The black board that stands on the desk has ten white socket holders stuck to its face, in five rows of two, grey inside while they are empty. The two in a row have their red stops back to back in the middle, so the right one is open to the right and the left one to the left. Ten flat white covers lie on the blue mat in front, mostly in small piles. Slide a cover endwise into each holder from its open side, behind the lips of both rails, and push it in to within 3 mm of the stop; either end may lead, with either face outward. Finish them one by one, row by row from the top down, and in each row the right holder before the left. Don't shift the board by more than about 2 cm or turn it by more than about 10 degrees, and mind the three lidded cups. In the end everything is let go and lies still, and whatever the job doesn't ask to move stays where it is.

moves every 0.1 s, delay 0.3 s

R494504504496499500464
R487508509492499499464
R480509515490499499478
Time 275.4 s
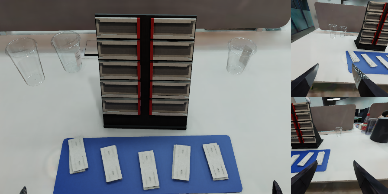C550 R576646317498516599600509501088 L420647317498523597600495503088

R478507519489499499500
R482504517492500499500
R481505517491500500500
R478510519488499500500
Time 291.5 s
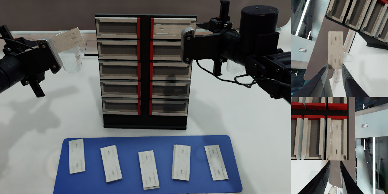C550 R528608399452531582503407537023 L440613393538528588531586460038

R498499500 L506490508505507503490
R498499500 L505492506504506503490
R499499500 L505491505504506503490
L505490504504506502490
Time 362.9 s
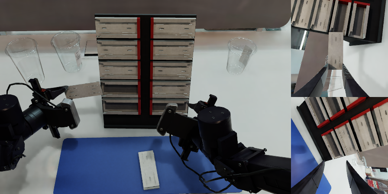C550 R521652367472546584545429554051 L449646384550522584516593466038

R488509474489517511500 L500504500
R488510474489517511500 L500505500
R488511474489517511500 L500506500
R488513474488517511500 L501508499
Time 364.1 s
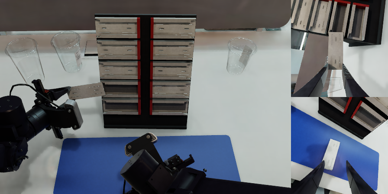C550 R504667335491574567591478536051 L450647384550522584516593466038

R500509493492510506500 L500498501499501506490
R501508496492510505500 L500498501499502506490
R503509498493509505500 L500499501499502505490
R503507498495507503500 L500500500500501504490
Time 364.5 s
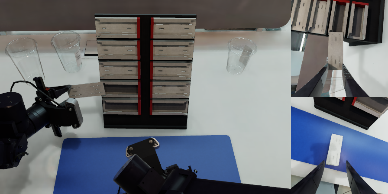C550 R502671331493579561596488525051 L450646385550524583511593466038

R503506499495507503500 L501499500500501504490
R503507499494507504500 L501497501499501505490
R504507500494507504500 L500497502499501505490
R504504500496505502500 L499499501500501504490
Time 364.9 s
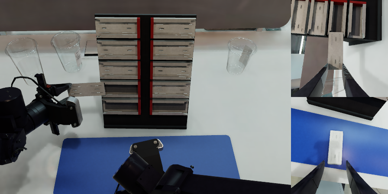C550 R502674330494583556599497516051 L451645385550527582505594466038

R503501500
R503500500
R504500500
R504500500
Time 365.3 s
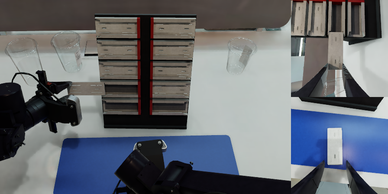C550 R502676330493585551600503509051 L451645385550530581499594466038

R504500500
R503500500
R502499501
hold
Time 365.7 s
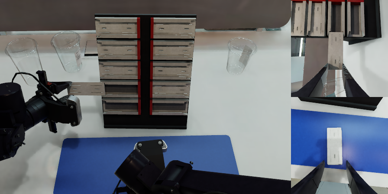C550 R502676329493586551600502509051 L451645385550530581499594466038

hold
hold
hold
R497502501500498499500 L503500501
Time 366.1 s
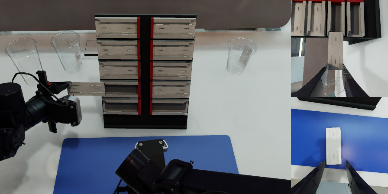C550 R503676329494586551600502508051 L451645385550531581499594465038

R495505501500496499500 L505500501500501499490
R496507501500496500500 L506501501
R497507500 L508501501
R498505499 L510501501
R498504499 L511501501
R498502499 L513501500
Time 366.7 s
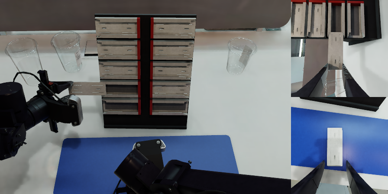C550 R502677330493586551599501511051 L452645385550531581499594465038

R499502499 L514501500
R499502499 L515501500
R499502499 L515501500
R499502499500500500475 L515501500
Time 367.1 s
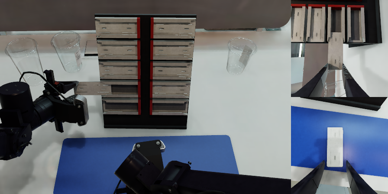C550 R502678330493586551599501512051 L456645385551531581498594465038

R500501499500500500475 L514501501
R500499499500500500487 L514501501
R500498499500500500489 L514501500
R500493499502496497489 L512500500
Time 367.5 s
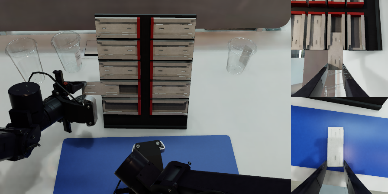C550 R501678330492586551599502512039 L461645385551531581498594465038

R500489500505493495489 L512501500500501499490
R502483502508489491490 L511501500
R505479504511487489490 L511501500
R512479508512486488490 L507500500500501499515
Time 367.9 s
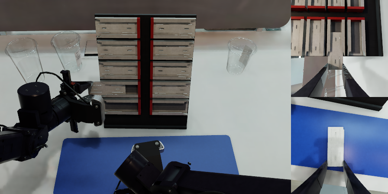C550 R501677330492586551599500515038 L465645385550531581498594465038

R518481511512485488490 L505500500500501499515
R524483516512485488490 L492502501500500499511
R528484519512485488490 L481504502
R529484519512484488490 L478504504
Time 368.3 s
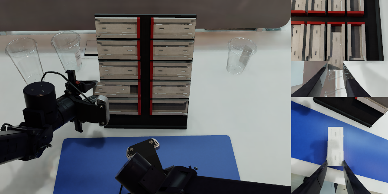C550 R504671331493580559594485531038 L468645385551530580498594466046

R528484519513484488490 L482504504
R527483519513484488490 L493504502500501500472
R526483519512484489490 L500504502500502500472
R525483518512484489490 L505504501500501500483
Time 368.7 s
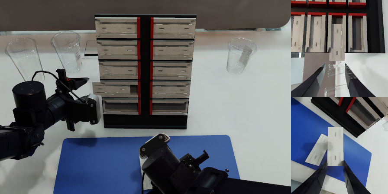C550 R515667337492573568583467545038 L462645386551530581499594466052

R525484518512483489490 L509504500
R525484518512483489490 L511503499
R524483518512483489490 L510503500
R524483517512483489490 L509503501
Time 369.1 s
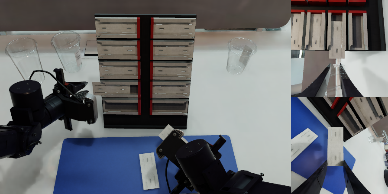C550 R526662344488565575567449554038 L462645387552530580499594466025

R524484517512482489490 L509503501
R524484517512482489490 L508503500
R523484518512482489490 L507502501
R520486520513483489490 L506502501
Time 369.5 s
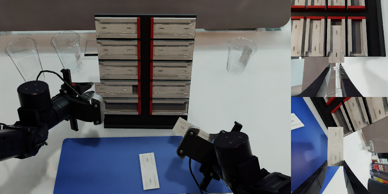C550 R537658351481557580548434558038 L466645386552530580498594466024

R517489521513483489490 L505503501
R513493524512482488490 L504504501
R511495527512482488490 L504503501
R506496528512483490490 L502503501
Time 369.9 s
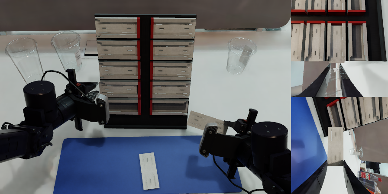C550 R547654358472549582526421556038 L468645386552530580498594466024

R503498525511486491490 L501502501
R500498521509488493490 L501502500
R499496513506492496490 L501502500
R499496511506494497490 L501503501
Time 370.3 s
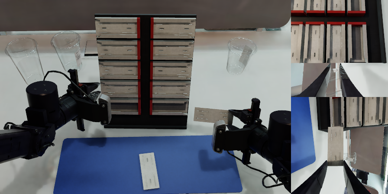C550 R551655367463545582507414550038 L469645387551530580498594466024

R500496511506494497490 L501502500
R501497511505494497490
R500496510504495498490
R499497509504495498490
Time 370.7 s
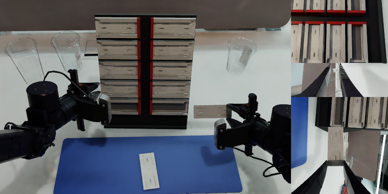C550 R552656373458542580495410544038 L469645387551530580499594466024

R499497509504495498490
R499497509504495498490
R499497507504496498490
R499497504503497499490
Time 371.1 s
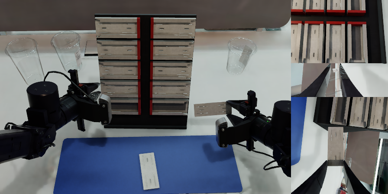C550 R552656376455540579489409540038 L469646387551530581499594466024

R499496502
R498495502
R498495502
R498495502
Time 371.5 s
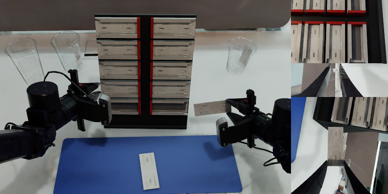C550 R552657378453540579486408538038 L469646387551530581499594466024

R499497501
hold
hold
hold
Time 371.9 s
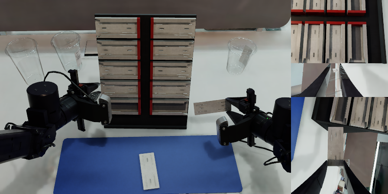C550 R552656379452539579486408536038 L469646387551530581499594466024

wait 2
R499500500 L498500498498498498500
R498500500 L496499496496495496500
R497500500 L493497493493489493500
R496501500 L490496491491485491500
R497501500 L494500487489483490528
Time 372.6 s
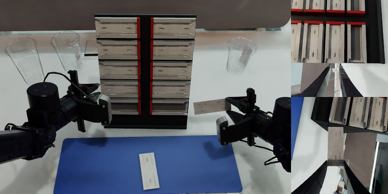C550 R552655379452538579486408536038 L469646386551530581501593464024

R498501500 L498504484489481489528
R496501501 L506508479489481489517
R493501501 L508509477489481489500
R493501501 L509508477489481490500
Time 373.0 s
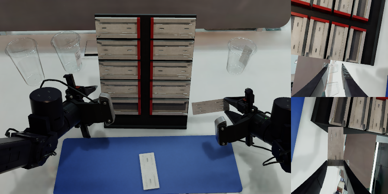C550 R551655379451538579486408536038 L469645382542534584518588456042

R494500502 L508508477490480490500
R496500502 L508510476490480490500
R497500502 L507511476489480490500
L507510476489480490500
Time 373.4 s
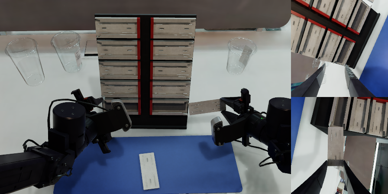C550 R548656379451538578485408536038 L475648372530540586538578450052

L507510476489480490500
R500499501 L508509476490480490500
R499498501 L508509476490479490500
R500497501 L508510476490479490500
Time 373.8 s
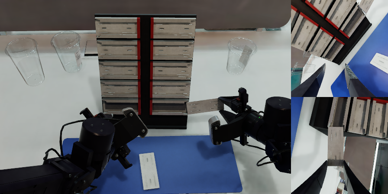C550 R547656379451538579486408536038 L481653363519549585558564450052

R500497501 L507512476490480491500
R500497501 L506514475489480491500
R499498500 L507514475489480491500
R498499500 L507513475490480492500
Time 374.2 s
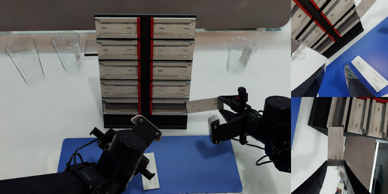C550 R547655380452538579486408536038 L487657353509558581577548457052

R498499500499501500490 L507514475490480493500
R499502499500502503490 L506513476491480493500
R500504498500503506490 L504512479492481493500
R500503498500502505490 L499507487495486496500
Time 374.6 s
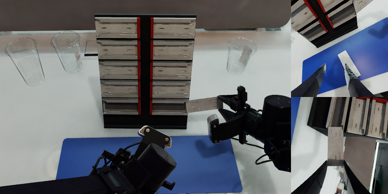C550 R546655380452538579486408536038 L494662342502569573590530469052

R500504498500502506490 L498507491494487496500
R499505498501502507490 L499508492493487496500
R499504498501502506490 L498509493494488497500
R499503498501502505490 L496509496494489497500
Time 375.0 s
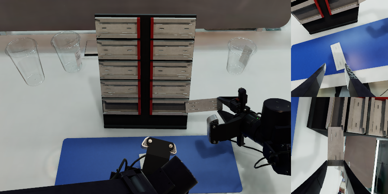C550 R546656379452536580492407537038 L497667335497576565597517484052

R499503498500502505490 L494508499495489496500
R500504498500502505490 L494508500495489496500
R500503499500501504490 L493506502496491498500
L493506502496492499500
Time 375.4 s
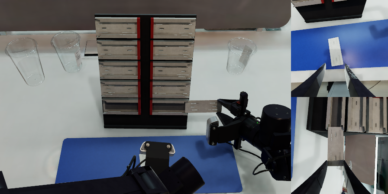C550 R546658379452532581499407536038 L499671331496582558600508495052

L493507502496491498500
L493507502496491498500
L493504502498494500500
L493501503499497502500
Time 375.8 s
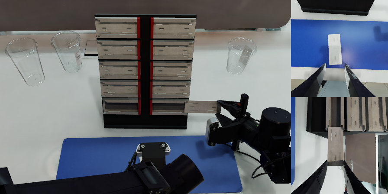C550 R546659379452530582503407536038 L499674330496585552600501505052

L493500503500499503500
L493500503501499504500
L492500503501499504500
L492500503501499504500
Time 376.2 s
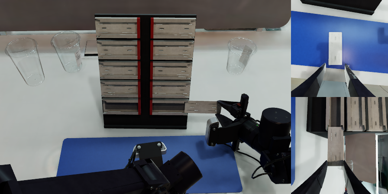C550 R546659379452530582504407536038 L499675330497587549599497511052

L494499503501499503500
L496499503
L498500502
hold
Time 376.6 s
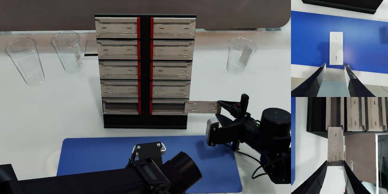C550 R546659379451530582504407536038 L498675330495587548599499512052

hold
hold
hold
R498500499 L502505502
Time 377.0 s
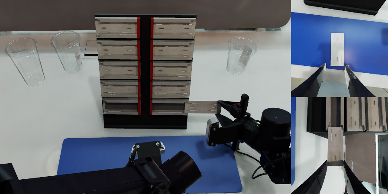C550 R546659379451530582504407536038 L497675331494587549599500512052

R496501499 L505509503
R493501500 L505508503
R493501501500499500490 L503504502
R492500502 L502503501
R489499502 L502504501
R487500501 L501504500
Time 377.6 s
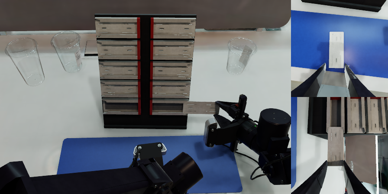C550 R545659378451530582504407536038 L498678331493587548599501512052

R486501501 L500502500
R486501501
R485500502
R486500502
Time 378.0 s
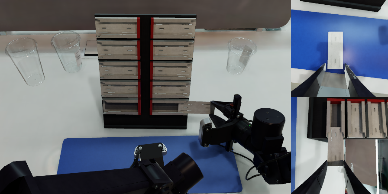C550 R541659378450530581503407536038 L498679331493587549599501512052

R486500502
R487500502 L500500500500500500476
R487500502 L500501500500500500476
R489500502 L500499499500500500486
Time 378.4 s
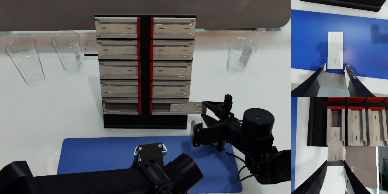C550 R536659379450530581503407536038 L498679331493587549599501512052

R491501501 L500498500500500500490
R492501501 L500492500502504503490
R492500502 L500486500504508505490
R495500502500500500514 L495479502507512508490
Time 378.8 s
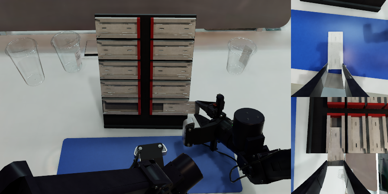C550 R531659379450530581503407536038 L498679332494587549599501512038

R498501501500500500514 L491475504509515511490
R509502501500501500510 L481476509510517511490
R517501500 L474478512510517511490
R514501500 L481484512507511507490
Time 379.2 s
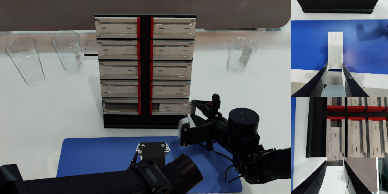C550 R529659379450530581503407536046 L497674332492584554600508502038

R512499502 L481484513507511507490
R510497503 L476484512508514508490
R509497503 L480484512507511507490
R504498503501499499471 L481483513508511507490
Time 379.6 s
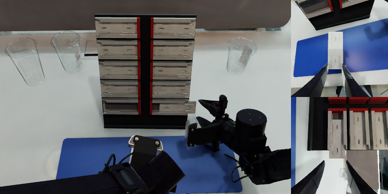C550 R534661379451530581504407537051 L489667335493578563597521485038

R499498502501499499471 L476483512508514508490
R499499501500500499484 L480484512507511506490
R497501501 L482484512507512506490
R493501501 L478484512507515507490
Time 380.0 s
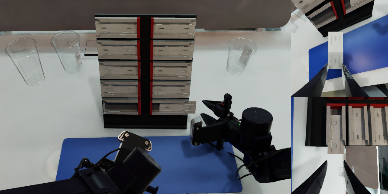C550 R536660380450530581504407536031 L479662339494572569590533473038

R494501501 L482485511506512506490
R494502501 L484483512507513506490
R494502502 L479483512507516507490
R494501502 L482485511507513506490
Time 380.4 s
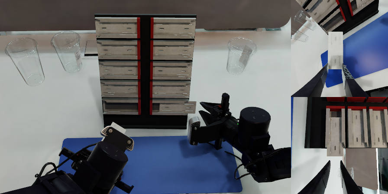C550 R534660380449529581504407536023 L469657342497566575582544464038

R494501501 L484484511507514506490
R493502501 L480483512508516507490
R494502501 L484483511507513506490
R495502501 L485483511508514506490
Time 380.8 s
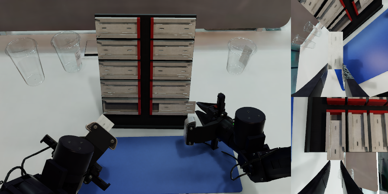C550 R532660380450529581503407536023 L460652346502561579571555456038

R495501502 L479482512508516507490
R496501501 L483484511507513506490
R496501501 L486484512508515507490
R496502501 L481484515509518508490
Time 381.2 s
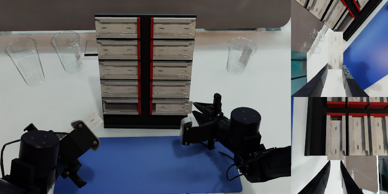C550 R530660380450529581503407536023 L451647349508556583558565451038

R496502501 L481485520511520510490
R497501501 L488487522512521511490
R498501501 L495493525512522511490
R499501501 L499496528513521511490
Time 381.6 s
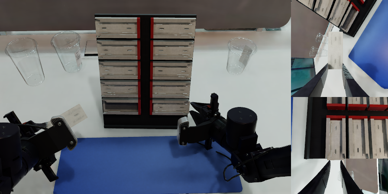C550 R528660380450529581503407536023 L441643353515551585542574448038

L506502531513521511490
L511505533513521510490
L514508532512520509490
L514507528511517508490
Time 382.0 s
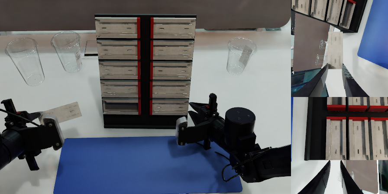C550 R527660380450530581503407536023 L437645362528546584518584448038

L513505523510514507490
L510499514508509504490
L509499511506508502490
L509499512506508502490
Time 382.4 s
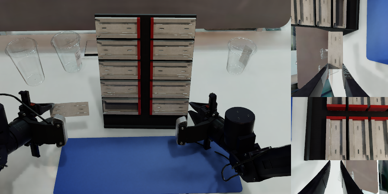C550 R527660380450530581503407536023 L441651372539542582497589455038

L509501511505508502490
L509499509505508502490
L508498508504507501490
L508498507504506501490
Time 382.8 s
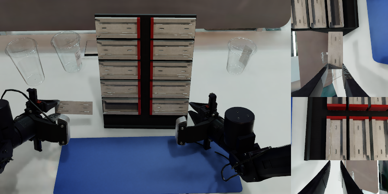C550 R527660380450530581503407536023 L442654377543541581489591460038

L507498507504506501490
L507498507504506501490
L507498506504506500490
L506496503503505499490
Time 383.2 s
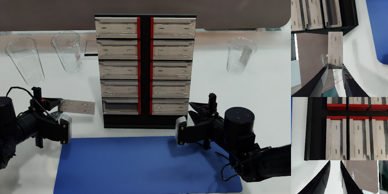C550 R527660381450530581503407536023 L443656379545540580484591463038

L506495501502504499490
L505494501502503499490
L505495500502502498490
L504495500501502498490
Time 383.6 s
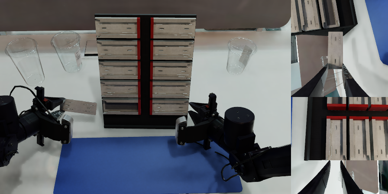C550 R527660381450530581503407536023 L444657381547540579481592465038

L504495501501502498490
L504496500
L502498500
hold
